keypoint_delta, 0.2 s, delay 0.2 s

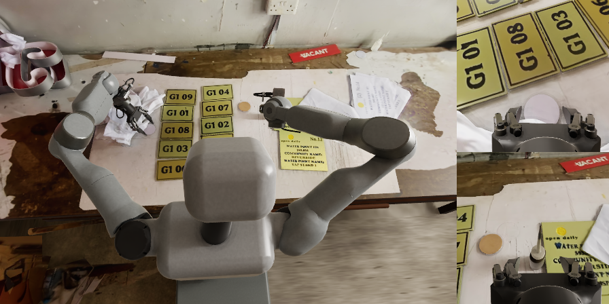R 200 973 719, 8 79 61, 100 -4 -7, 69. L -371 1079 680, 42 90 -14, -33 0 -95, 70. Camera 1092, 1 89 46, 100 -1 0

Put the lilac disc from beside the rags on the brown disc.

R500500500496500500505500500 L501506500501500503498500495
